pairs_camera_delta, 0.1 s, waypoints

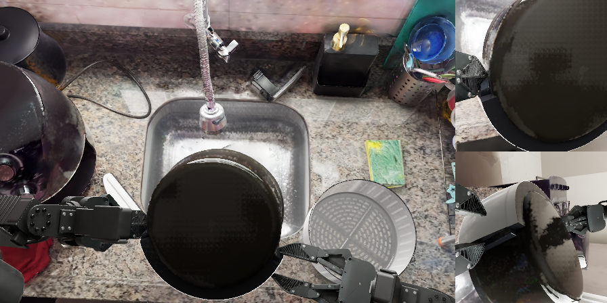R 93 189 792, -90 -15 41, 28 -92 28, 37. L -146 127 795, 52 17 83, -6 98 -17, 0. Camera 999, 0 -31 -95

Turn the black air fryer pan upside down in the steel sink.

R: position x=-6 y=-3 z=+0 rotation rx=-5.1 ry=+0.2 rz=-1.5 grip=-6 | L: position x=+12 y=+22 z=+9 rotation rx=-1.5 ry=+2.1 rz=+2.8
